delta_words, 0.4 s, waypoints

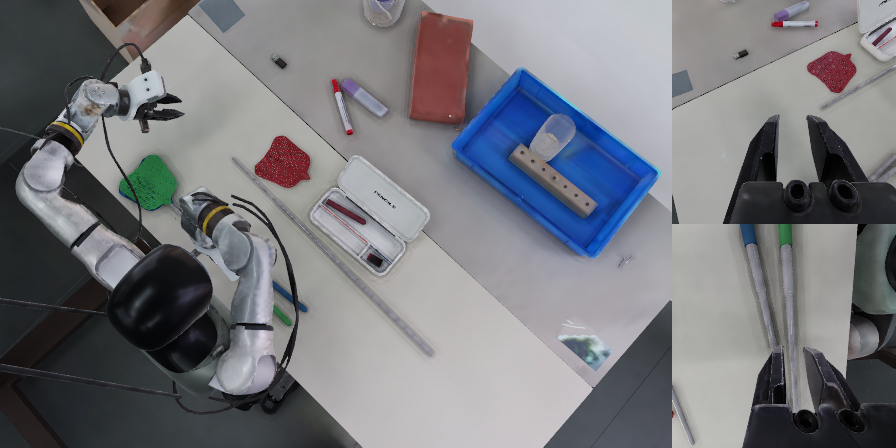R -215 1382 285, 9 99 -14, -75 -2 -66, 16. L -300 1276 555, 74 65 20, 26 0 -96, 22. Camera 1431, 1 97 25, 100 -1 0

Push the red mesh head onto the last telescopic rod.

R right 26 up 6 away 13 tipnear 4 cw 27 close 1 L right 0 tipaway 0 open 1
